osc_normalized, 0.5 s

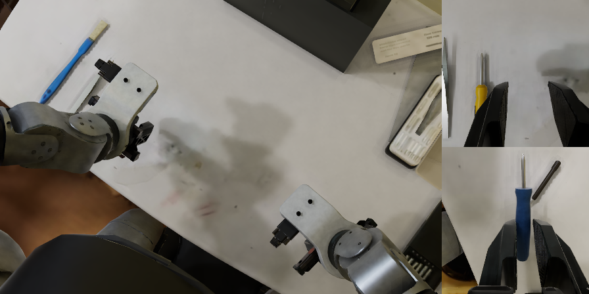R 194 -108 46, 4 25 -97, 97 -25 -2, 12. L 217 181 57, 45 -5 -89, -11 -99 0, 33. Camera 111 -10 845, 16 9 -98, 50 -86 0

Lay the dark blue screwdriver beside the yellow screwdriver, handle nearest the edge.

[-0.007, 0.008, 0.002, 0.005, 0.002, -0.016, 1.00, -0.001, 0.006, -0.001, 0.006, 0.005, 0.001, 0.18]
